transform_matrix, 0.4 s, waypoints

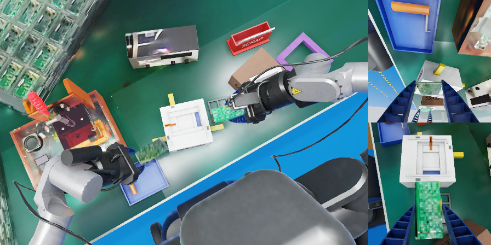R 270 -218 142, 16 54 -82, 96 -27 1, 48. L 279 107 148, -3 -43 -90, 99 9 -7, 46. Camera 179 2 1071, 14 -8 -99, -49 -87 0
right matrix: 0.221 0.962 0.161 0.270 0.793 -0.273 0.544 -0.218 0.568 0.007 -0.823 0.142; gripper: 0.048
left matrix: -0.108 0.994 -0.027 0.279 0.901 0.086 -0.425 0.107 -0.420 -0.070 -0.905 0.148; gripper: 0.046

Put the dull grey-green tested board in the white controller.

right matrix: 0.222 0.962 0.160 0.270 0.793 -0.273 0.544 -0.218 0.567 0.007 -0.824 0.142; gripper: 0.005
left matrix: 0.148 0.986 -0.081 0.303 0.880 -0.169 -0.444 -0.002 -0.451 -0.006 -0.892 0.126; gripper: 0.000
